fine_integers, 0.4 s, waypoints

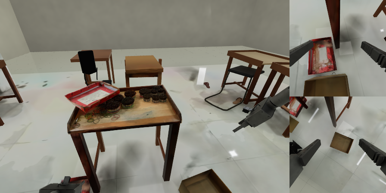R 661 -469 108, 30 28 -91, 68 -74 0, 75. L 579 400 -233, 70 2 -71, 0 -100 -3, 92. Base. Camera 136 -2 578, 87 0 -49, 0 -100 0
66061,-46851,10753,-27285,-10602,-5915,7484,57876,40008,-23272,-28842,192,-11862,9200,0,0,0

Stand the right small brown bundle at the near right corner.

66061,-46851,10763,-27281,-10610,-5919,7428,57876,40003,-23274,-28843,198,-11851,9200,1708,-1013,381
